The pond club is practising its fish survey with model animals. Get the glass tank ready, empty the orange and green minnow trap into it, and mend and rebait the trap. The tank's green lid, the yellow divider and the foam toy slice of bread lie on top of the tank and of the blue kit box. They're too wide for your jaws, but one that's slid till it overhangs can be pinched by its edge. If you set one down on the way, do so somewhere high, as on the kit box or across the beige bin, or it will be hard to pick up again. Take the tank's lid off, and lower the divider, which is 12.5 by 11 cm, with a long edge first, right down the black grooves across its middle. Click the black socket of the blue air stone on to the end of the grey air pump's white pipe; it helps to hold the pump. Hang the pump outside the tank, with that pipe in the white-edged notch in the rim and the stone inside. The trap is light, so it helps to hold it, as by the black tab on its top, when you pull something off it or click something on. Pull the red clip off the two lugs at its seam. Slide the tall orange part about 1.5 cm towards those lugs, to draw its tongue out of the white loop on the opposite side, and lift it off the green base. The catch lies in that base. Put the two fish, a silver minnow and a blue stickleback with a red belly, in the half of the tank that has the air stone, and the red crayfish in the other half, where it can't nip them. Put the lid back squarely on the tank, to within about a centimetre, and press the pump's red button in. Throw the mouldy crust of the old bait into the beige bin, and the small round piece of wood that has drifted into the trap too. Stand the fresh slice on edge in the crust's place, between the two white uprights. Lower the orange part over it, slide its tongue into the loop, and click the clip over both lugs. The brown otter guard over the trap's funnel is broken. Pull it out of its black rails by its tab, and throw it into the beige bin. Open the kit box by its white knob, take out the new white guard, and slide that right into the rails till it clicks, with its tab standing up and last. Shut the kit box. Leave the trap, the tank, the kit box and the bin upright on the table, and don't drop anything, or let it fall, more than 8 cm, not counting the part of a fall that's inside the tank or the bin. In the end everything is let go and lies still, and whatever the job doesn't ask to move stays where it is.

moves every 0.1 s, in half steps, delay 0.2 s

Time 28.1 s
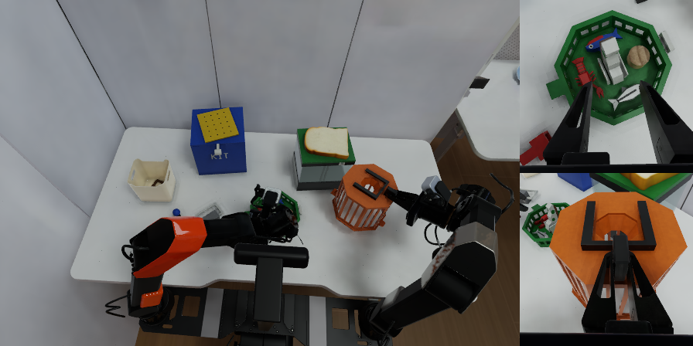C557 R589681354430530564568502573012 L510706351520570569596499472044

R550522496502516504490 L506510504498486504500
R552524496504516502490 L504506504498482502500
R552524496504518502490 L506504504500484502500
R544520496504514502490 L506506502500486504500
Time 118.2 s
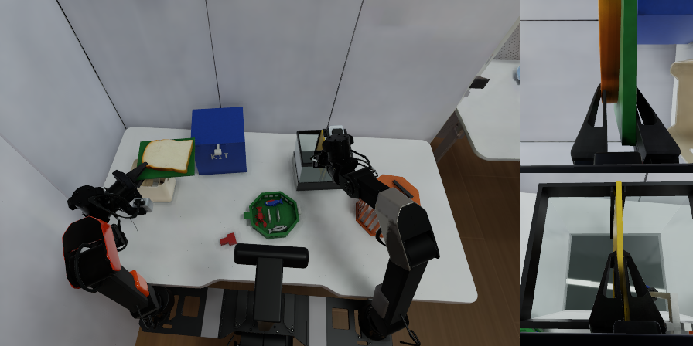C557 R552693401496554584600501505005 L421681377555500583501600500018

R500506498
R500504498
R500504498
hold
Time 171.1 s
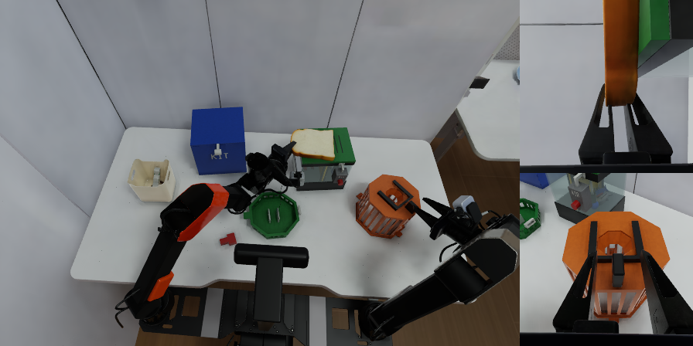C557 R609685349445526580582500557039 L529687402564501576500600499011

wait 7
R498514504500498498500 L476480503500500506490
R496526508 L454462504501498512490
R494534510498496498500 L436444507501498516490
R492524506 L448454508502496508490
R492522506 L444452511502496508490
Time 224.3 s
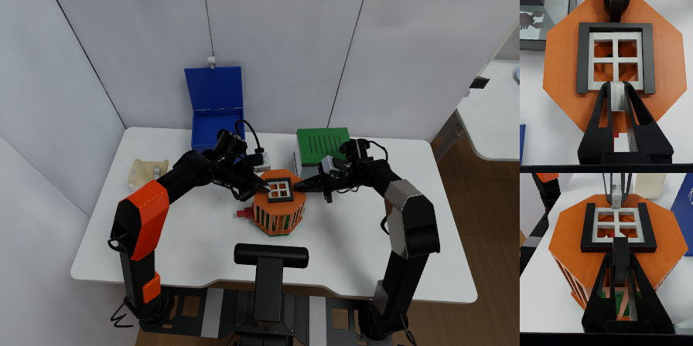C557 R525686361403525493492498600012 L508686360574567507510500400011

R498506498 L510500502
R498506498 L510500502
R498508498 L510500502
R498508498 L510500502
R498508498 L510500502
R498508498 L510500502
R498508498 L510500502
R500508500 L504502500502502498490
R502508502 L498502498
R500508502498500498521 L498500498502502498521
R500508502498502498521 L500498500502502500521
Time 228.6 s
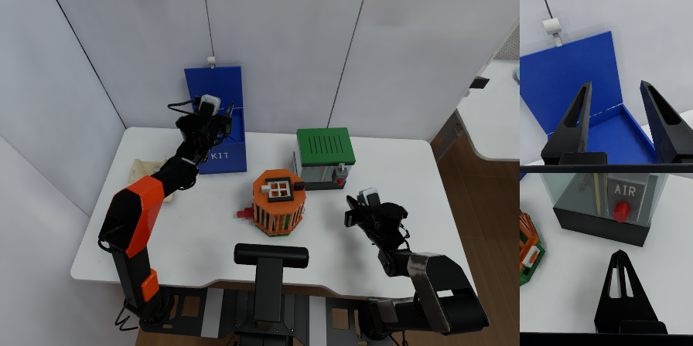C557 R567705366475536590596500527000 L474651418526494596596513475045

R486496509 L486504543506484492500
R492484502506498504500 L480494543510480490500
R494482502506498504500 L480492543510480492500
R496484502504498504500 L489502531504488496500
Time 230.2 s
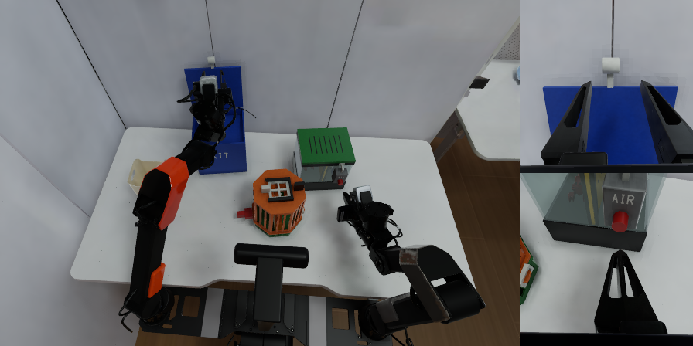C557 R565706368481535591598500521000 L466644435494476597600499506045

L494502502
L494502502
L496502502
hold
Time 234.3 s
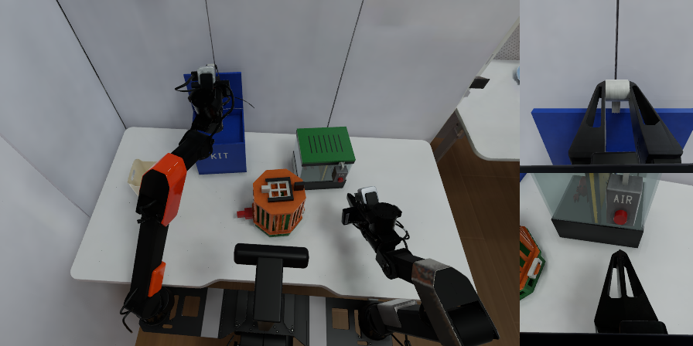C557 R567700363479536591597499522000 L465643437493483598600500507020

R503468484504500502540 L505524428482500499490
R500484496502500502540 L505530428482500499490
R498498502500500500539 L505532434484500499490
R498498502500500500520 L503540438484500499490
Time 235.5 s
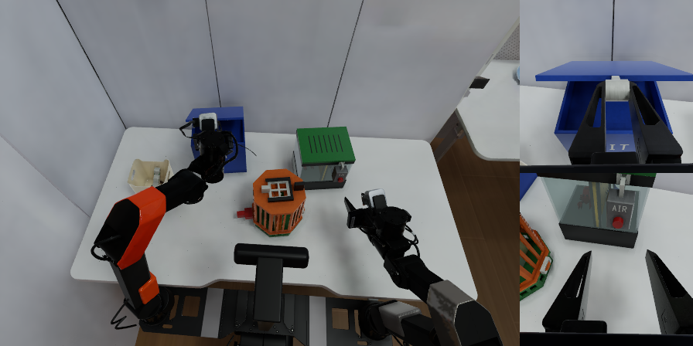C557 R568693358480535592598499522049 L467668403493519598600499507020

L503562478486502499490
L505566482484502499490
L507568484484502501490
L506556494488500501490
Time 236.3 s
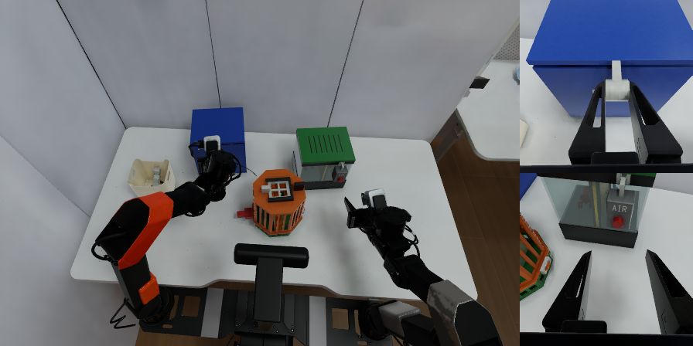C557 R568693358480535592598499522049 L468690397493537593600499508020

L502526504494502500490
L502526504494502500490
L502526502494502500490
L504514502496502502490
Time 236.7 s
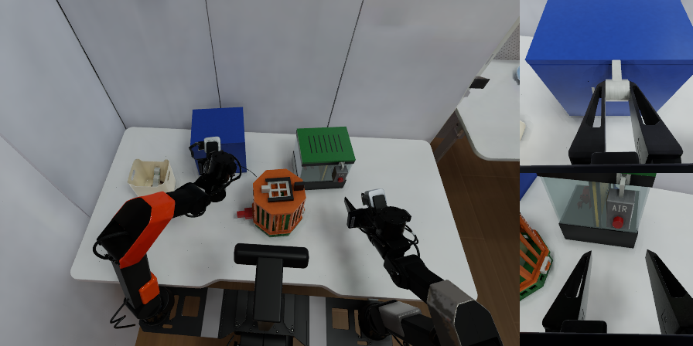C557 R568693358480535592598499522049 L468690397493536593600499508020

L504502502498502502490
L504504502498502502527
L504506502498502502527
L504504502500500500521
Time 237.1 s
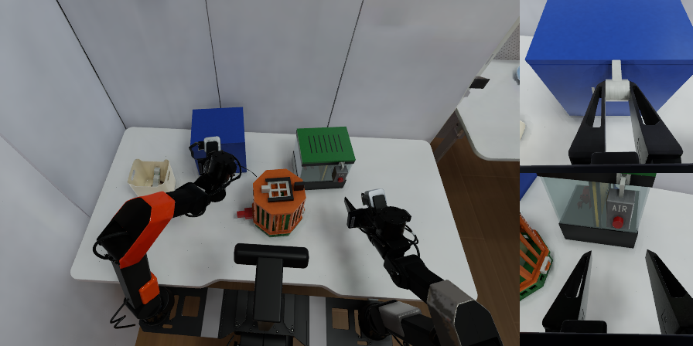C557 R568693358480535592598499522049 L468691397493537593600499508022

L504500504
L504498502
L504498502
hold
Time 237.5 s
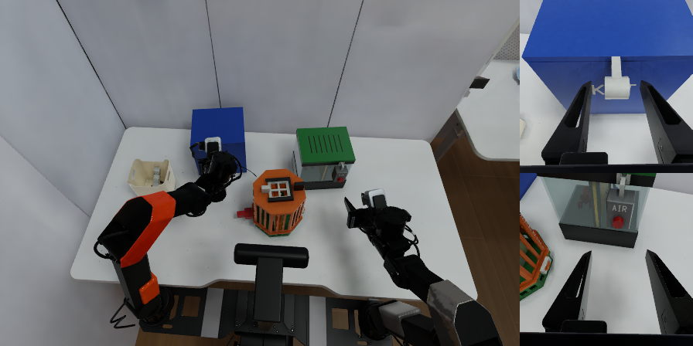C557 R568693358480535592598499522049 L468692397493538592600500507045

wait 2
L501494482
L500490466
L502486460
L501484474
L501484478
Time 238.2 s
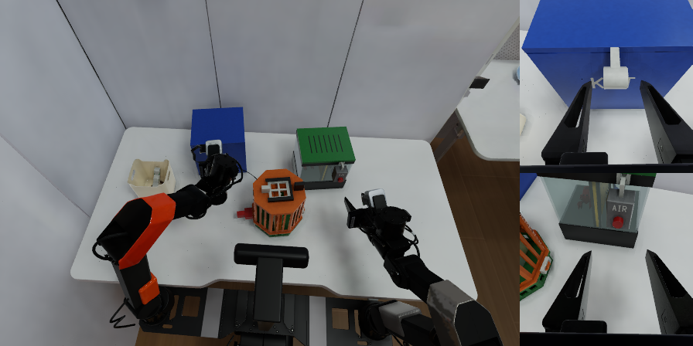C557 R568693358480535592598499522049 L468692394493538592600500508045

L501488478
L503488478
L501488480
L501488482
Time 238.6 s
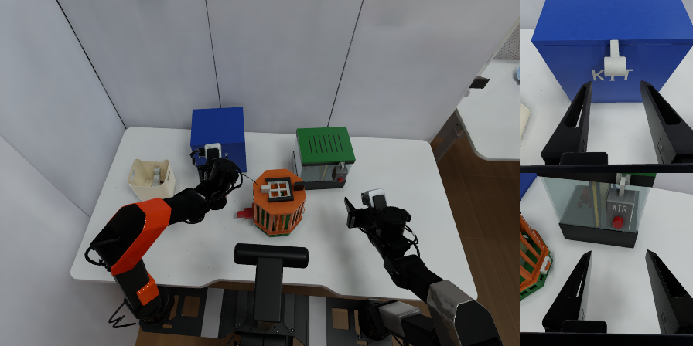C557 R568693358480535592598499522049 L469690390493538592600500507045

L501488482
L501488482
L499490486
L500492492
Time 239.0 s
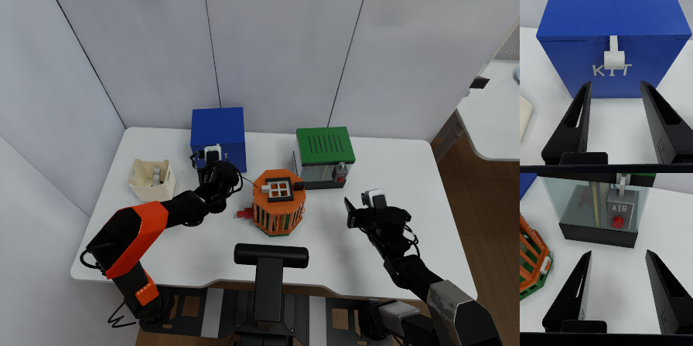C557 R568693358480535592598499522049 L469689387493538592600500507045

L500494496
L500496496
L500496496
L500496498
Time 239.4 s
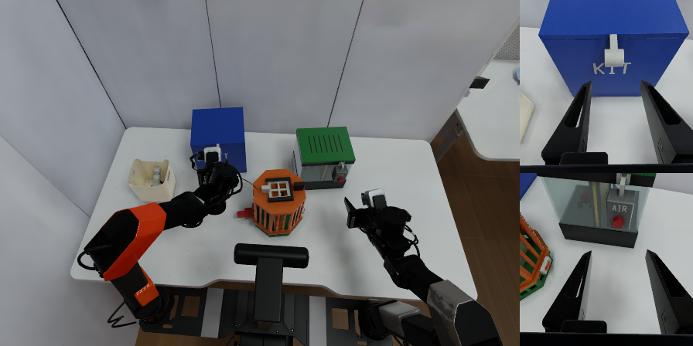C557 R568693358480535592598499522049 L469688386493538592600500507045

hold
hold
hold
hold
hold
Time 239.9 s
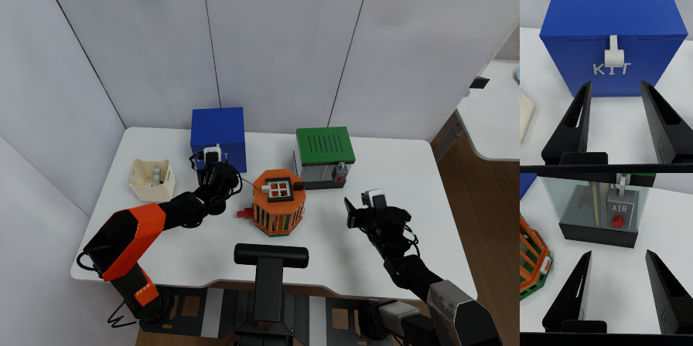C557 R568693358480535592598499522049 L469688386494538592600500507045

hold
hold
hold
hold
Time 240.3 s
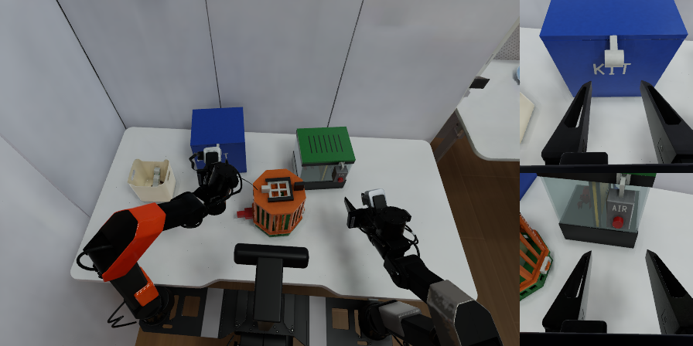C557 R568693358480535592598499522049 L469688386494538592600500507045

hold
hold
hold
hold
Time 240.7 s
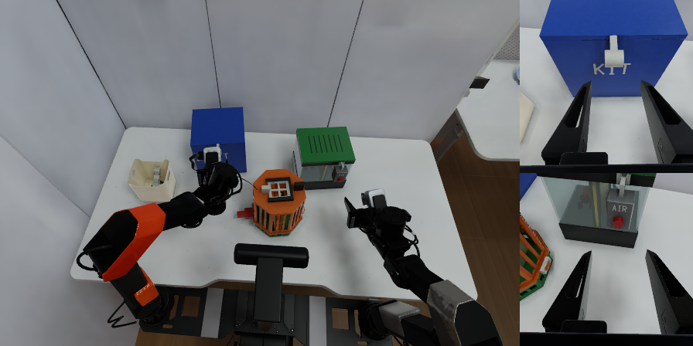C557 R568693358480535592598499522049 L469688386494538592600500507045

done
